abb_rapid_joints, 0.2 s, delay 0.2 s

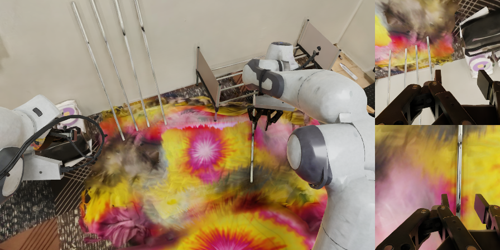R joints 1 33 0 -94 3 106 6, 584 -283 104, -36 3 -93, 12 99 -1, 39. L joints -13 -61 18 -158 21 126 -11, 369 360 374, 47 1 -88, -3 100 0, 50. Camera -2 -3 1009, 55 2 -84, 1 -100 -1
T_ROB_R: MoveAbsJ [0.7,32.7,0.1,-94.3,2.6,106.1,5.9], vmax, fine, tool0;
T_ROB_R: g_MoveTo 38.6;
T_ROB_L: MoveAbsJ [-13.0,-60.6,18.4,-158.3,21.4,126.5,-11.0], vmax, fine, tool0;
T_ROB_L: g_MoveTo 50.0;

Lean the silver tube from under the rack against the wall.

T_ROB_R: MoveAbsJ [0.5,41.6,0.5,-85.6,4.1,103.5,6.9], vmax, fine, tool0;
T_ROB_R: g_MoveTo 38.0;
T_ROB_L: MoveAbsJ [-13.0,-66.4,19.7,-160.1,20.4,123.2,-8.8], vmax, fine, tool0;
T_ROB_L: g_MoveTo 50.4;
